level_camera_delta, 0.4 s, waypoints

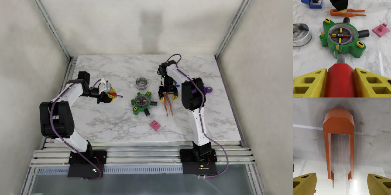R 146 902 519, 5 94 -33, 99 1 17, 60. L -179 794 481, 87 48 13, 16 -1 -99, 30. Camera 943, 1 86 51, 100 -1 0

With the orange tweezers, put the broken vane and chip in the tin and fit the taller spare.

R498522500497500499501 L500499500500500500470
